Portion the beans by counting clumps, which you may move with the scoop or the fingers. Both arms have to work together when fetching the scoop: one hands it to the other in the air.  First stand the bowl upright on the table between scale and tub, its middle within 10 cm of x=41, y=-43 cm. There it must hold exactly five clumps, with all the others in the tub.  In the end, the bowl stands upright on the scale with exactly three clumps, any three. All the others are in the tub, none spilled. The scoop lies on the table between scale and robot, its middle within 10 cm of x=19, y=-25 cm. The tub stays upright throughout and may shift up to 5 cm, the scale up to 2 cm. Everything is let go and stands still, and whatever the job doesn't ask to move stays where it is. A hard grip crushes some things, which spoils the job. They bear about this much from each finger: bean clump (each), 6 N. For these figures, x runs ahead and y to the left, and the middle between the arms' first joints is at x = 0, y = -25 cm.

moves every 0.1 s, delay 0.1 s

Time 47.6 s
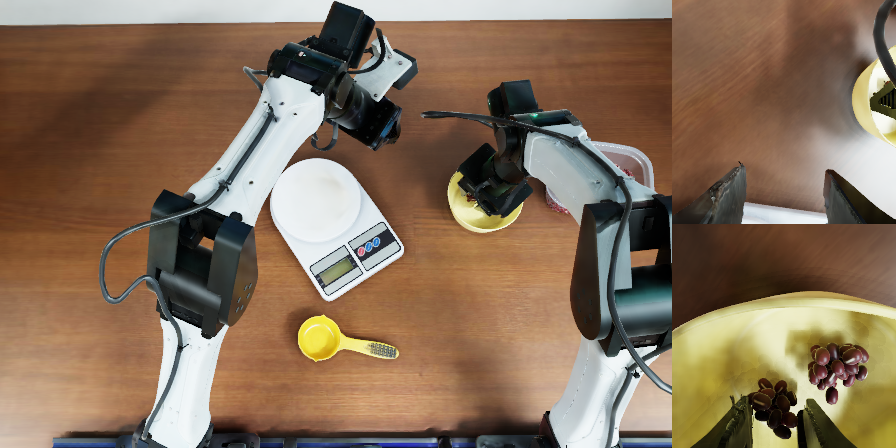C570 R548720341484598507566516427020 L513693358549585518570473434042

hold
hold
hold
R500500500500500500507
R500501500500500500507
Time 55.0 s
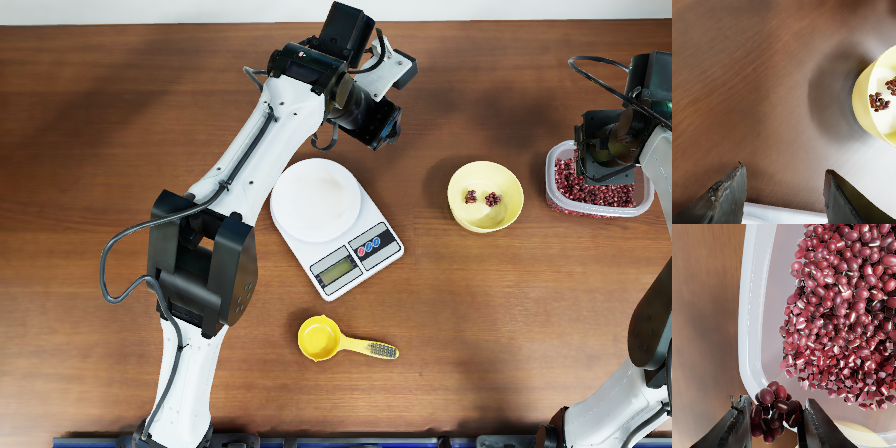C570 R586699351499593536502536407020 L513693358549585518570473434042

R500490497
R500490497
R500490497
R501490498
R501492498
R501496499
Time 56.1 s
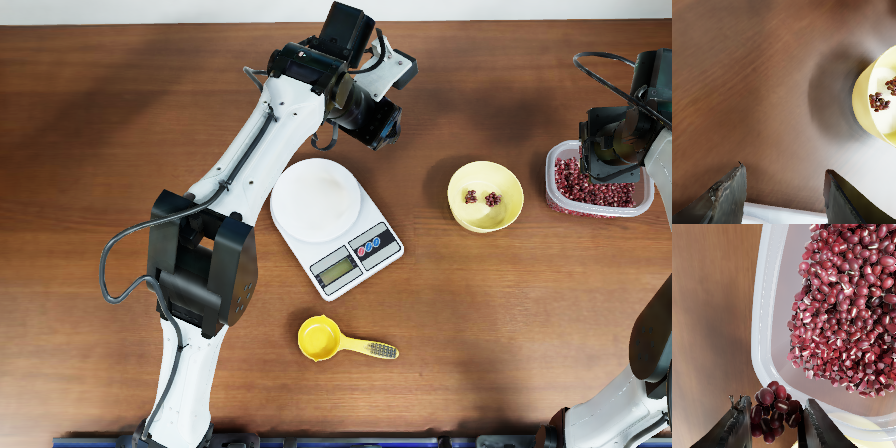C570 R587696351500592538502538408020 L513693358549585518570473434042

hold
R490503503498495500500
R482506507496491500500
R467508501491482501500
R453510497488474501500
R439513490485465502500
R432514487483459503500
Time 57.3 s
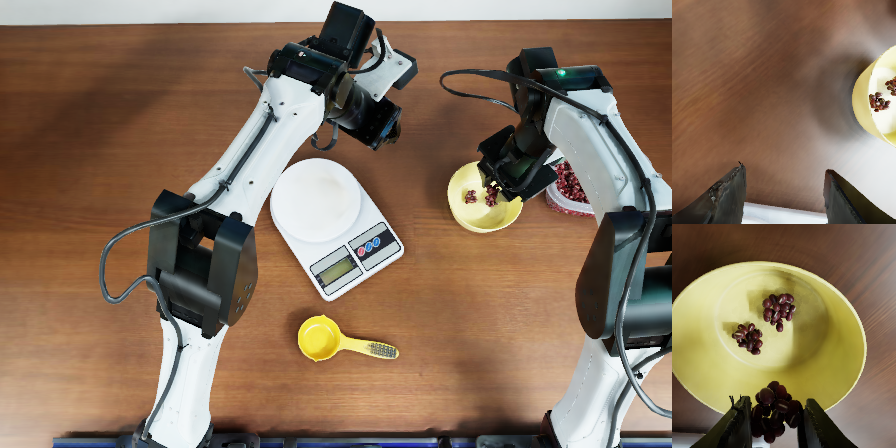C570 R551706337488599492559501420020 L513693358549585518570473434042

R488545493496490503500
R492533498499494503500
R493524499499495503500
R493518499499496502500
R493515498498496502500
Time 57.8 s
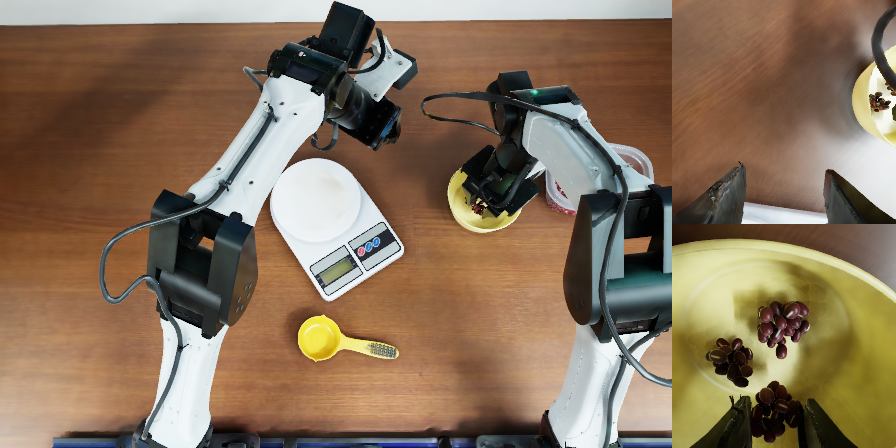C570 R550717335488599489566500425020 L513693358549585518570473434042

R493513497497496502500
R493512497497496502500
R493512498497496502500
R493512498497497502500
R493510498498497502500
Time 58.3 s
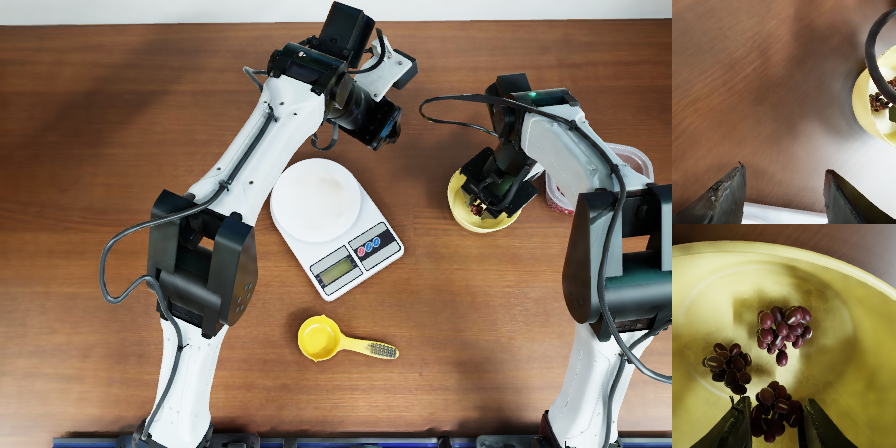C570 R549719335488598488567499426020 L513693358549585518570473434042

R495504500
R497501501
hold
hold
hold
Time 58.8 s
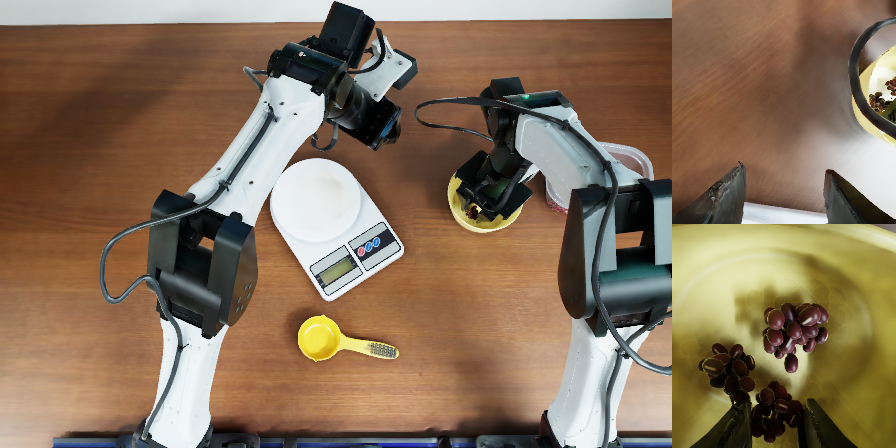C570 R548720334486598486569499427020 L513693358549585518570473434042

hold
R500501500500501500506
R500502500500501500506
R500489502503500500500
R500476503506500501500
R499463509508501501500
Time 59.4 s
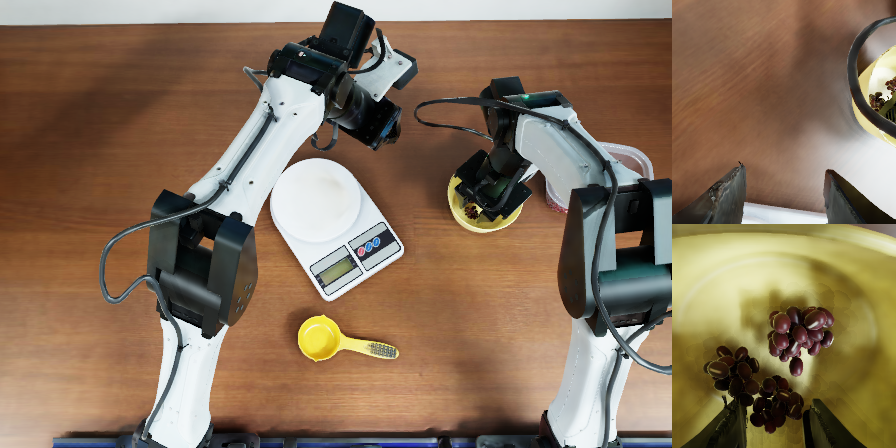C570 R548721335486598487569500427026 L513693358549585518570473434042

R499450515511500501500
R506437515511502501500
R513428514510504500500
R535440512506507495500
R556457514504510491500
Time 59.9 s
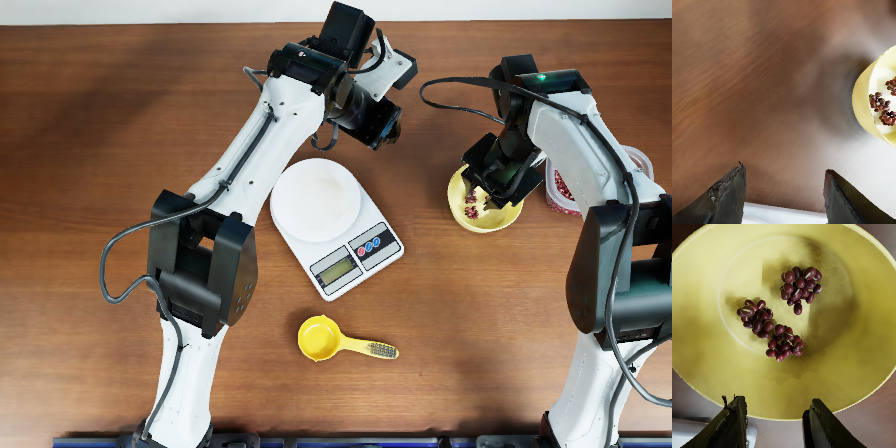C570 R548706336486598490568503427026 L513693358549585518570473434042

R576471513503513487500
R586477512503513483500
R583483511502512483500
R577487509501511483500
R557494508500507486513
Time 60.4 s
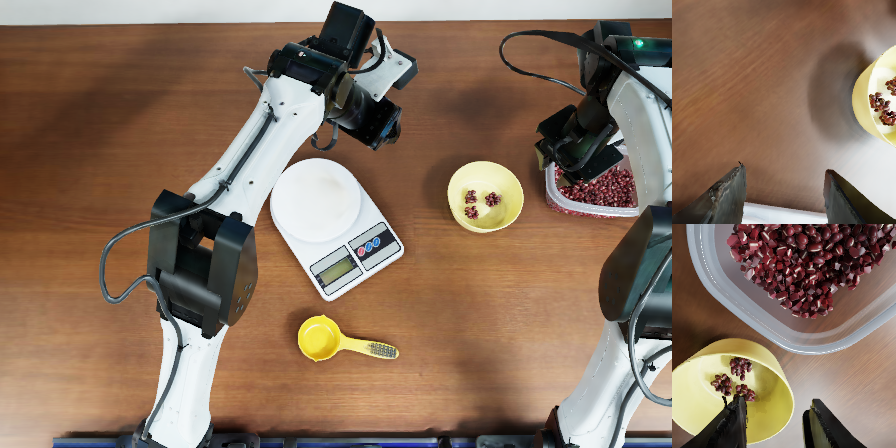C570 R576696340497600494554496416026 L513693358549585518570473434042

R541499508500503488513
R523509501498501492507
R514516495496500495500
R511513493496501496500
R510510493496501497500
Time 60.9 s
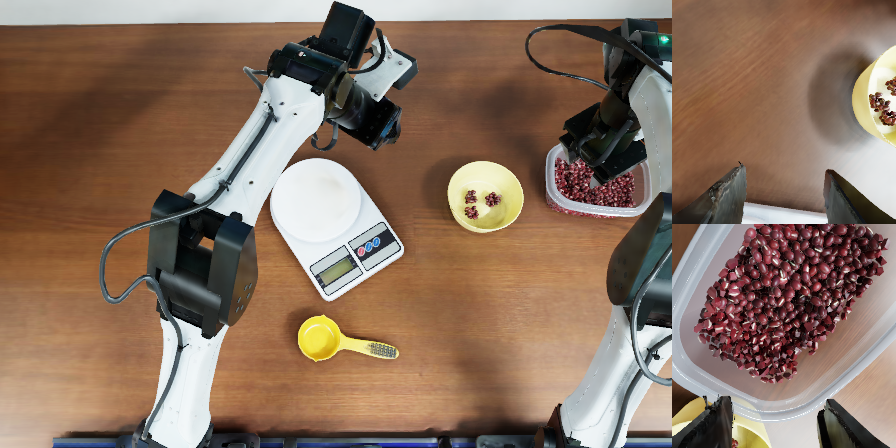C570 R586699342506599491550490414039 L513693358549585518570473434042

R510505496498501497500
R510502497499501497500
R510501497499501497500
R510501497499501497500
R509501497499501497500
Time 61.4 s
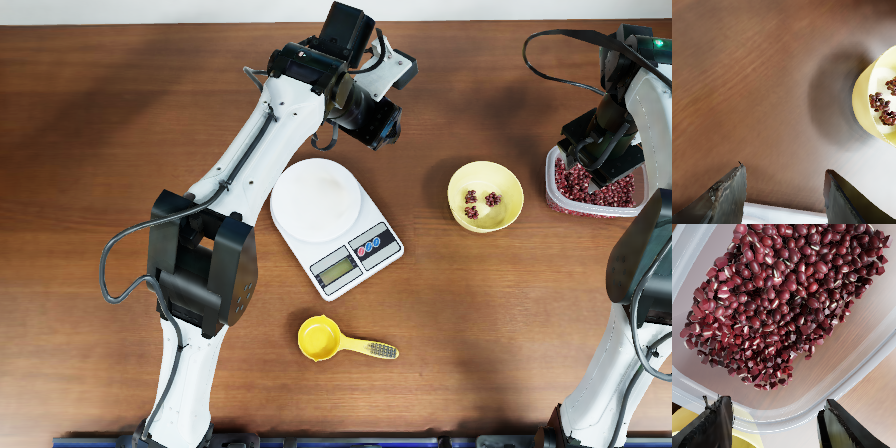C570 R586701341506599490550488414039 L513693358549585518570473434042

R508500497
R505500498
R503500499
hold
hold
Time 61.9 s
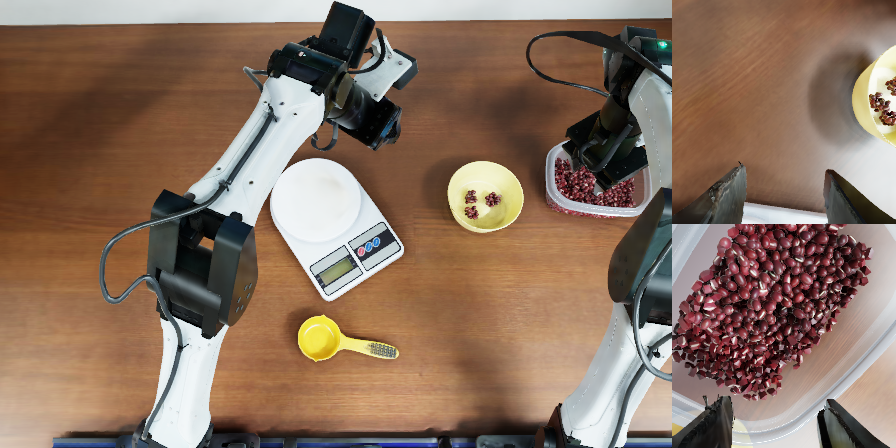C570 R588701340509599489549486414039 L513693358549585518570473434042

hold
R500506501499500500489
R501513502498501500489
R501523502496501500494
R501530501494501501500
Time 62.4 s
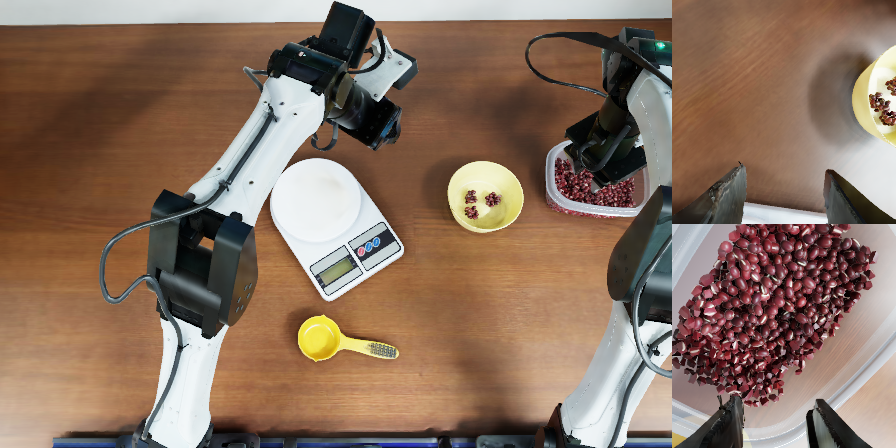C570 R588704341509599488549485414029 L513693358549585518570473434042

R500530499494501501500
R499526498494501501500
R499519497495501501500
R499514497496501501500
R499509499
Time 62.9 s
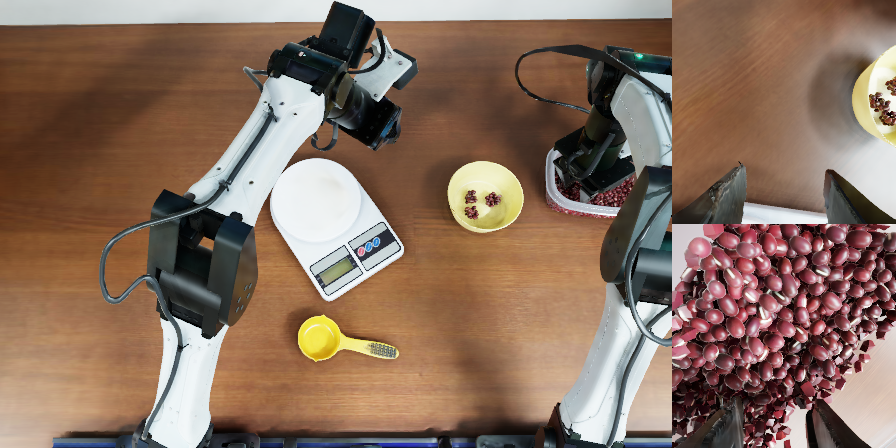C570 R589715340508598479549478416028 L513693358549585518570473434042

R499506500
R499504500
R499503499
R499502499
R498502499
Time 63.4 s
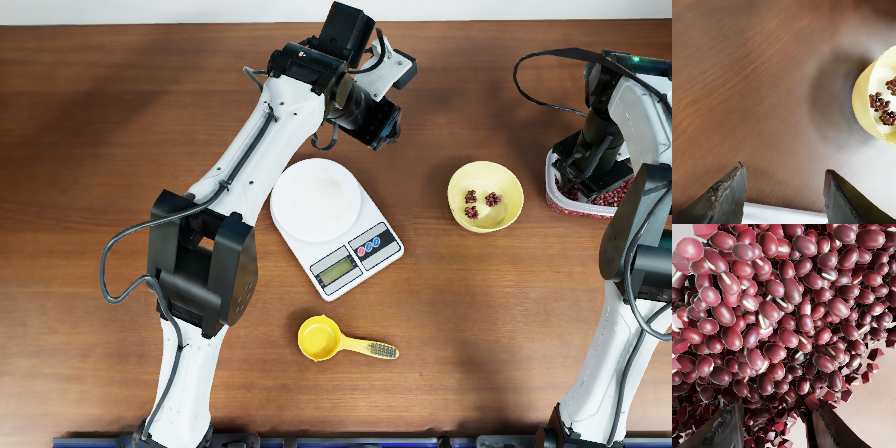C570 R589716340507597479549478416028 L513693358549585518570473434042

R498502500
R498501500
R498501500
R498501500
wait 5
R501501502
R503502504501500500500
R505502506
R506502506503499500500
R507501508503499500500
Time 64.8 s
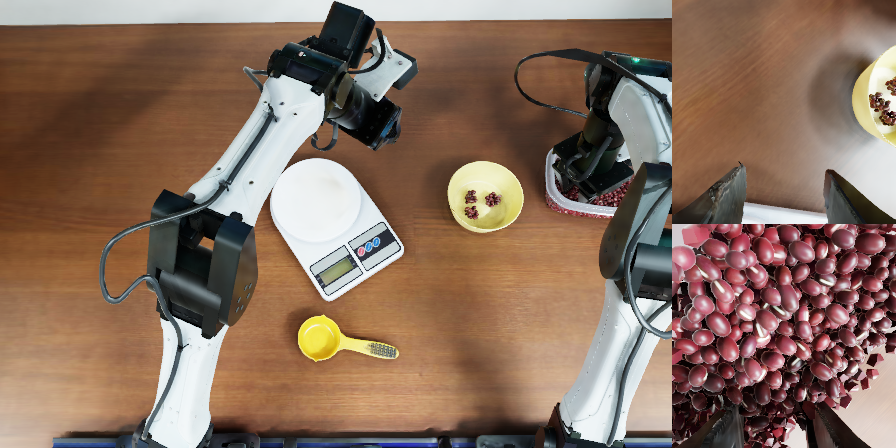C570 R589717340507597478548477416028 L513693358549585518570473434042

R508501508504499500500
R508501507503499499500
R508501507503499499500
R508500506503499499500
R508500506503499499500
R508501506503499499491
R508501506503499499491
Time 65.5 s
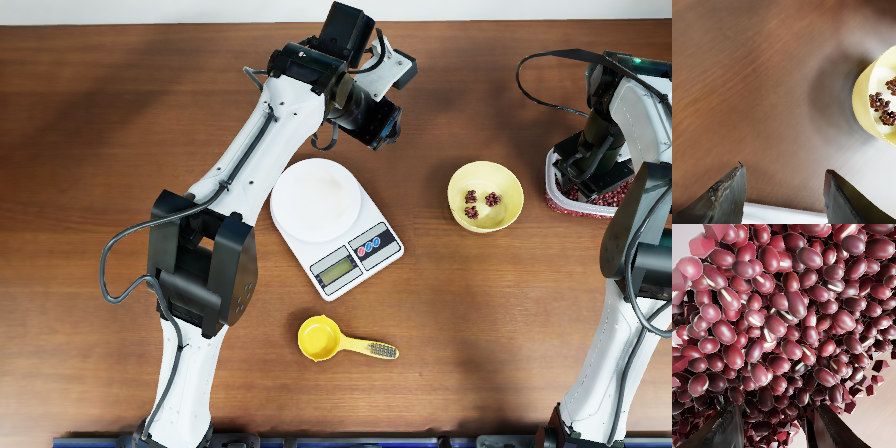C570 R589718341506598480548479415026 L513693358549585518570473434042

R508500503
R508499501
R506485501503499497500
R506472503506500497500
R506464503507500496500
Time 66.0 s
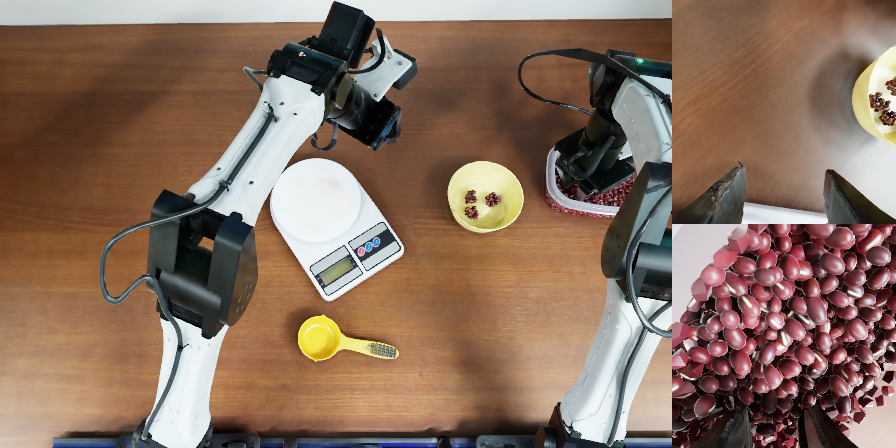C570 R590718342506598482549482415021 L513693358549585518570473434042

R506456503509500496500
R505438502513500495500
R503425502516500495500
R498437499513499497500
R494458497507499499500
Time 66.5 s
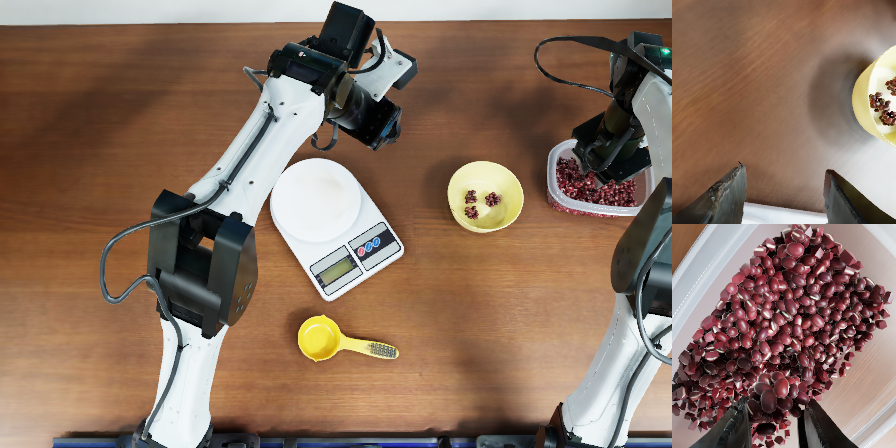C570 R593705344511599493548489413021 L513693358549585518570473434042

R493477496
R493484496
R493484498
R493484498
R493484498
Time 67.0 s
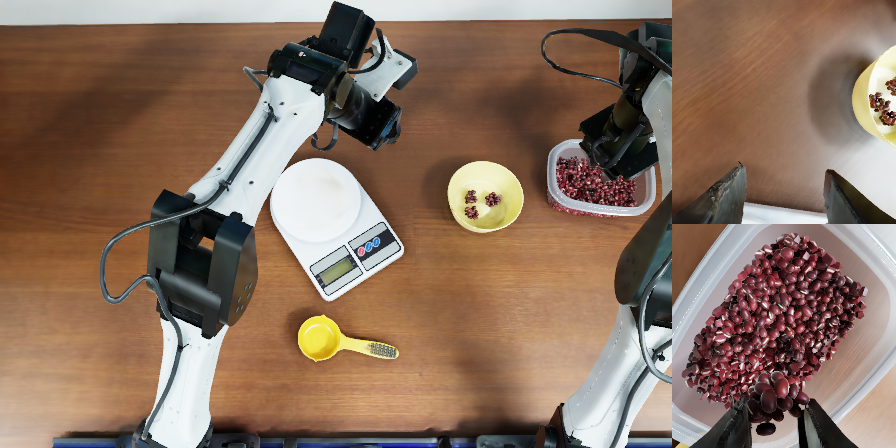C570 R593701343512599495548490413021 L513693358549585518570473434042

R494484500503499501500
R494485502504499500500
R495488503504499500500
R496493502
R497499502
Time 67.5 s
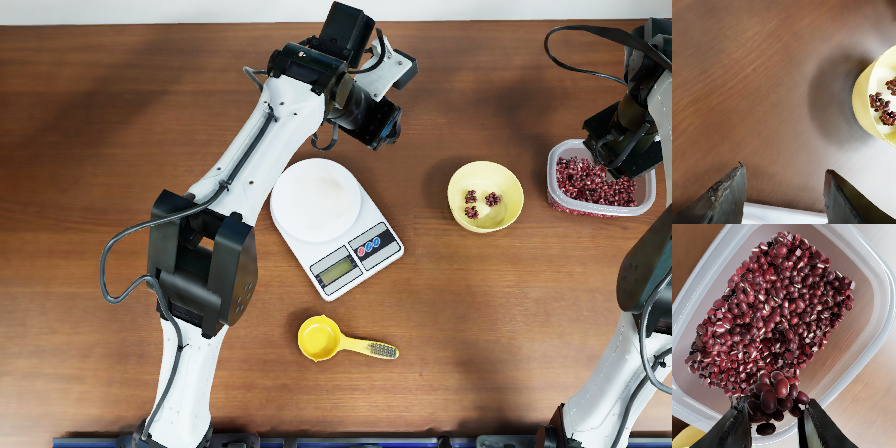C570 R593697342512599497548492412021 L513693358549585518570473434042

R497501502
R498501501
R499502501
hold
hold
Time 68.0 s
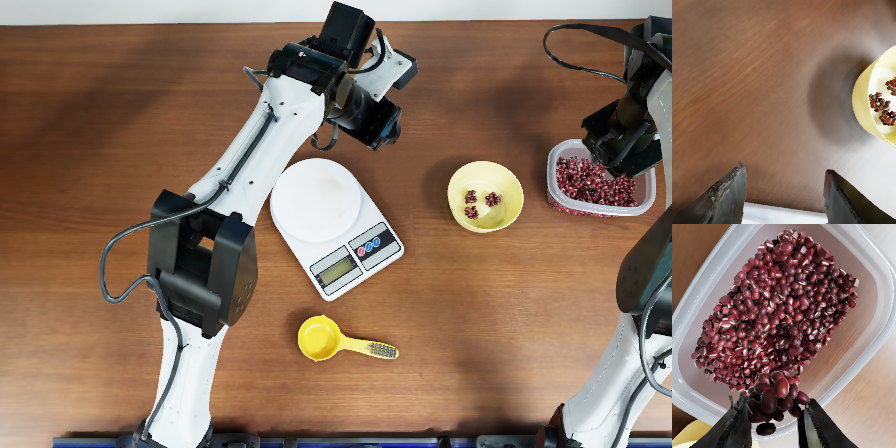C570 R592696343511599498548493413021 L513693358549585518570473434042

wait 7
R488503498
R475503497499501500500
R454506490498507499500
R441507484499514497500
R431507480500520495500
R428507480501524494500
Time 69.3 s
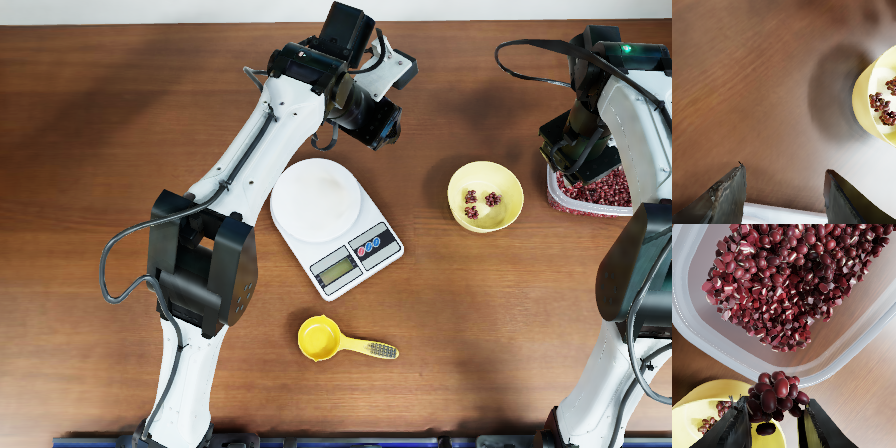C570 R575699340512599494547489413021 L513693358549585518570473434042

R444525481499525493500
R460544482497525493500
R484552487498521494500
R499556490498516495500
R506544491498510496500
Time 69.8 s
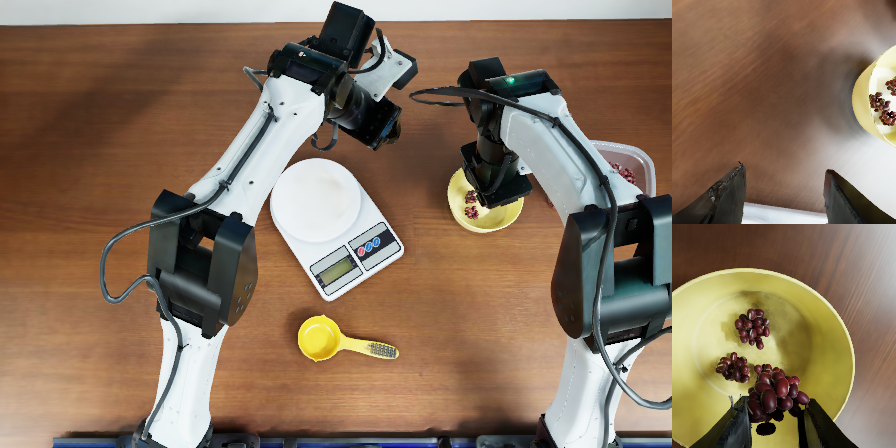C570 R552710336514599493529489405021 L513693358549585518570473434042

R508530493499506497500
R508518494498504497500
R507513493497503497500
R507511493497503497500
R507511493497503497500
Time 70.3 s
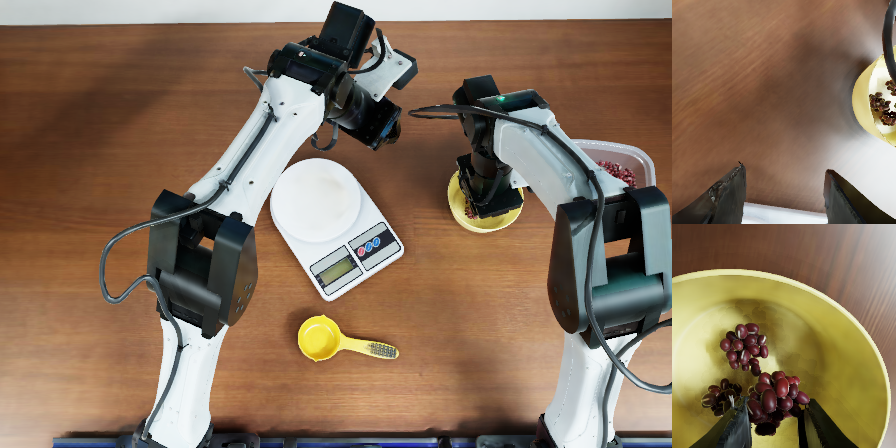C570 R552717336514599494524490403021 L513693358549585518570473434042

R507511493497503497500
R507511493497503497500
R506510495498502497500
R505507497498501498500
R504504499
R502501500
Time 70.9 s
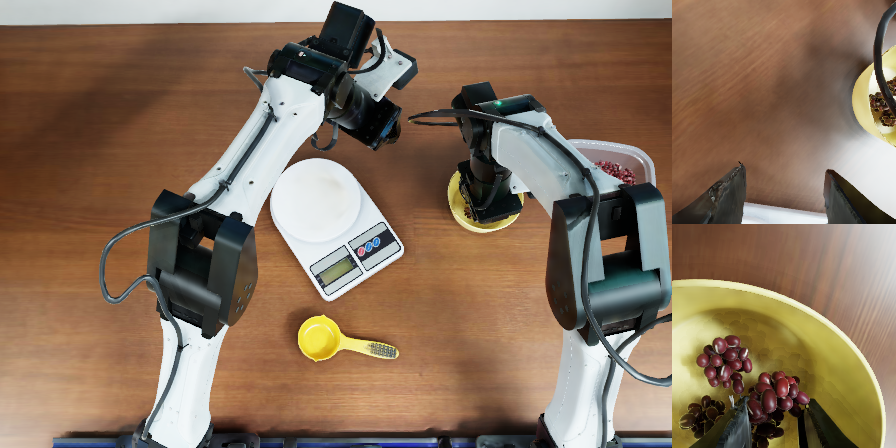C570 R553719334516598491522487403021 L513693358549585518570473434042

hold
hold
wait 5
R500500501501500500506
R500501501501500500506
R500489502503500500500
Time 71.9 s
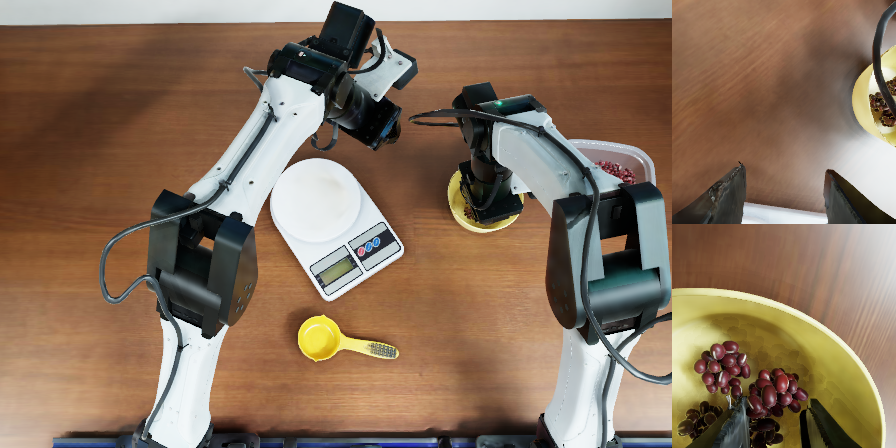C570 R554720334516598491522487403024 L513693358549585518570473434042

R499476503506500501500
R498463510509500502500
R497451516512500502500
R504439515511501502500
R512432514509501502500
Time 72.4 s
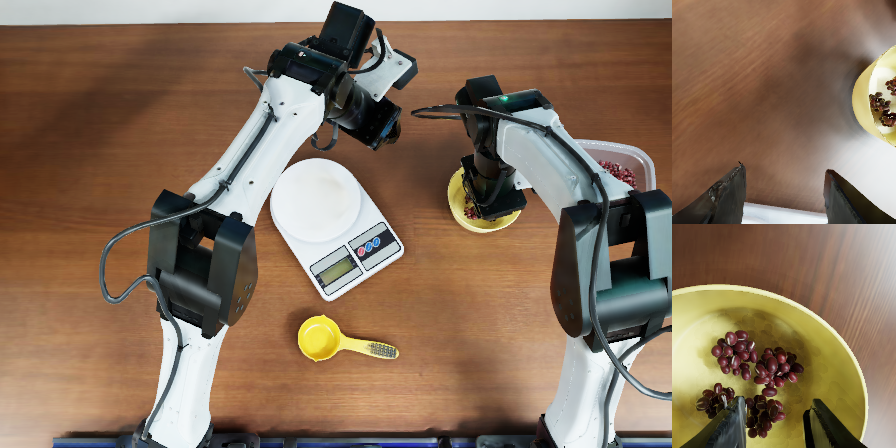C570 R554713335516599494522490403026 L513693358549585518570473434042

R535437513507497501500
R552445514506492500500
R567465512501486500500
R573478511497482500500
R567484511497480500500
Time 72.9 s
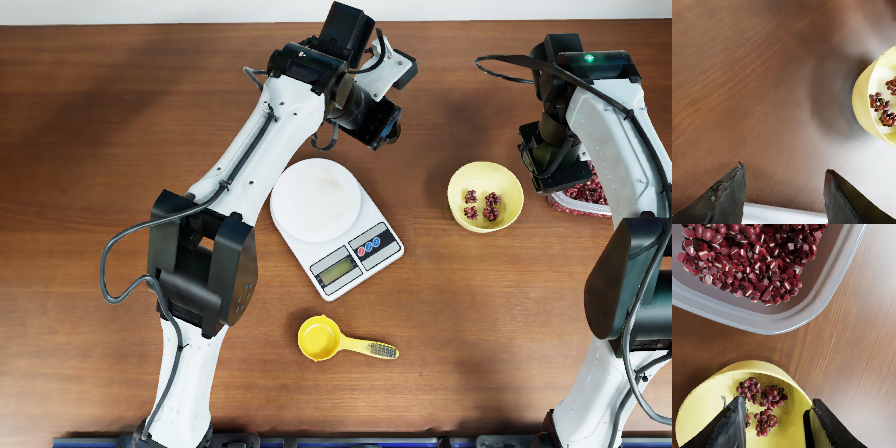C570 R573697338515599495521492403026 L513693358549585518570473434042

R559490511496479499500
R536499510497480499513
R520504512498482500513
R505512505497487501506
R500518500496491501500
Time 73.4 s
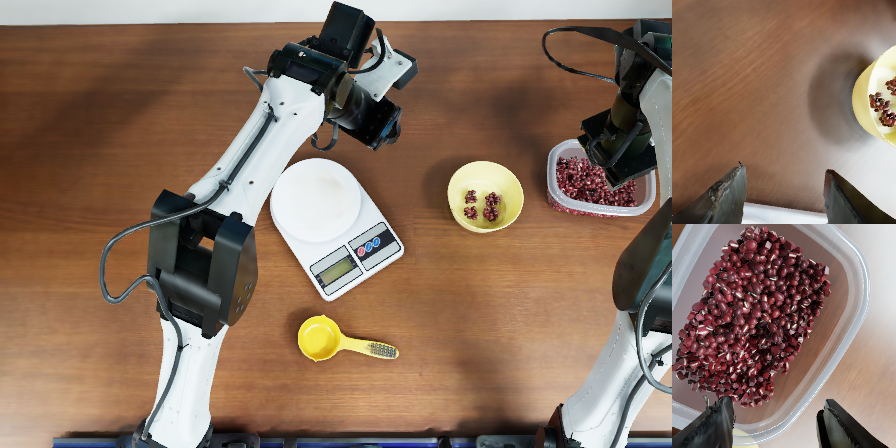C570 R593697340516598491537486408038 L513693358549585518570473434042

R499514499498494501500
R499511497498496501500
R499506499499497500500
R499503499
R499502499
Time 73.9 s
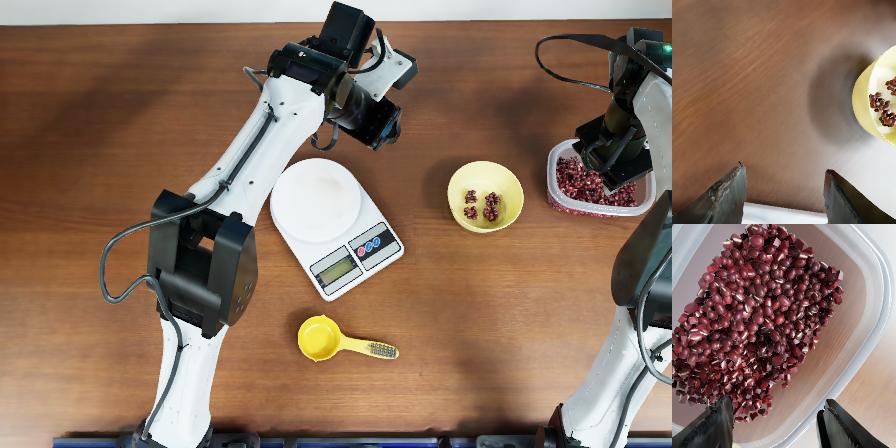C570 R593701340516598490541484410038 L513693358549585518570473434042

hold
hold
hold
hold
hold
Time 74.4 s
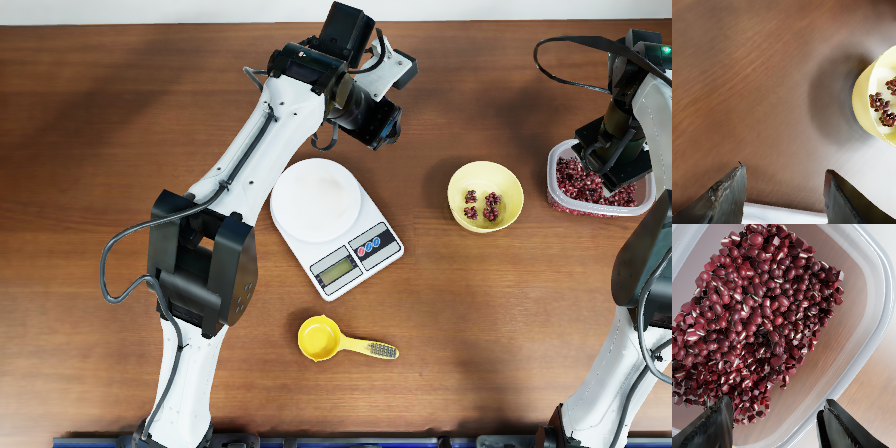C570 R593702340516598490542484411038 L513693358549585518570473434042

hold
hold
R501506502499500500488
R502513502498499500488
R503524502495499501494
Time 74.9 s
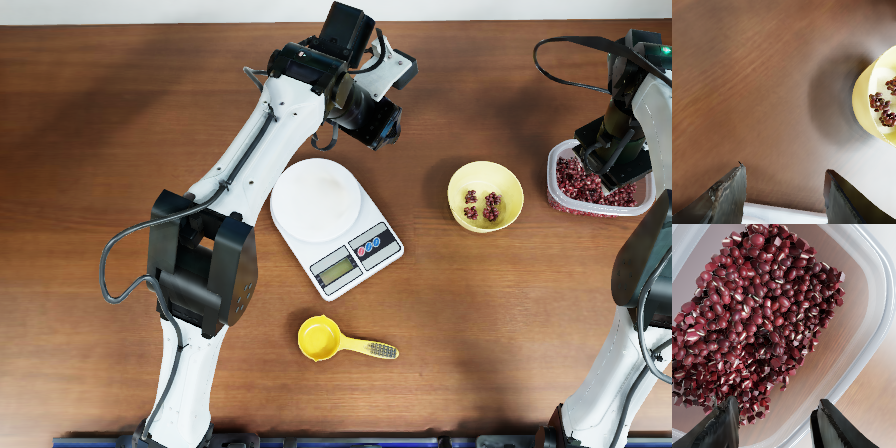C570 R593702340516598490543484411030 L513693358549585518570473434042

R502531501493499501500
R502531499493500502500
R502526499495500501500
R501518499496501501500
R501515498496501501500
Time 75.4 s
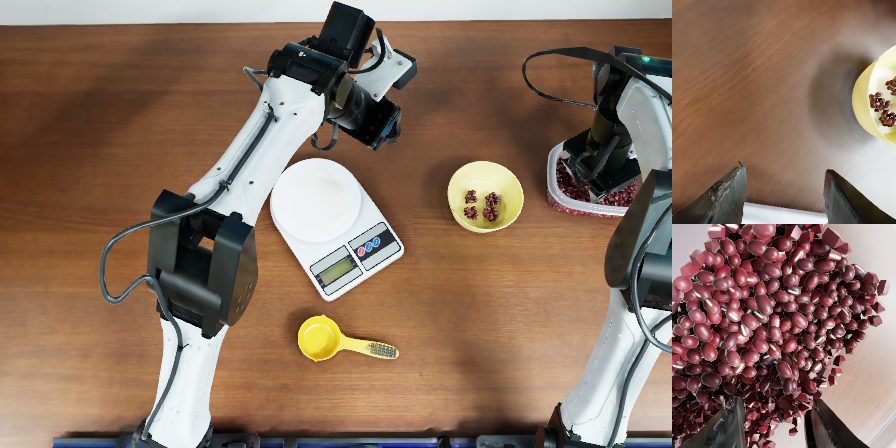C570 R593713340515597482545477413027 L513693358549585518570473434042

R501512497496501501500
R501508499
R501504500
R501503500
R501503500
R501503500
R501503500
R501503501
